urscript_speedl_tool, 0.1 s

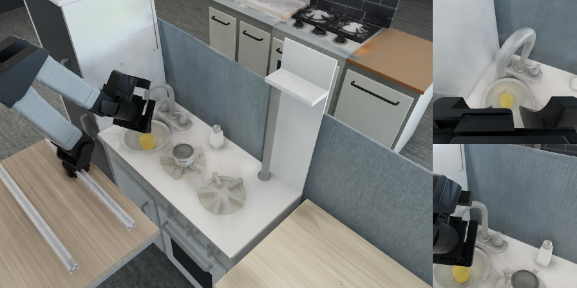R -243 752 836, 25 71 66, 93 1 -37, 64. Camera 796, 0 70 71, 100 0 0

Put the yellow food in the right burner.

speedl(in_tool([-0.003, -0.015, 0.004, 0.01, 0.00, -0.03]), a=5)
rq_move(35)
